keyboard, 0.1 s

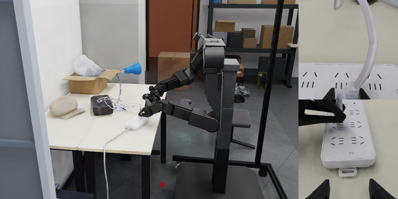R -6 733 1868, -43 44 -79, -88 0 48, 39. L -54 735 1745, -78 51 37, 44 1 90, 22. Camera 802, 0 34 94, 100 0 0

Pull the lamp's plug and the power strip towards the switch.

L> d2 w3 x17
